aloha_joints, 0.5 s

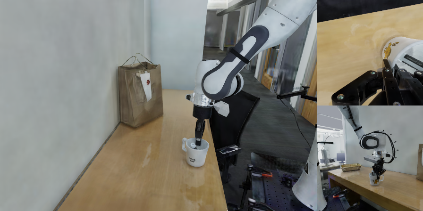R joints -3 0 -7 -149 13 149 -25, 427 -57 73, 0 12 -99, -4 99 12, 7. Camera 326 703 529, 33 -87 -36, -93 -36 2
[-0.052, -0.001, -0.117, -2.609, 0.228, 2.597, -0.430, 0.08]

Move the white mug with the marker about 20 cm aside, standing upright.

[-0.047, 0.004, -0.118, -2.611, 0.218, 2.603, -0.410, 0.31]
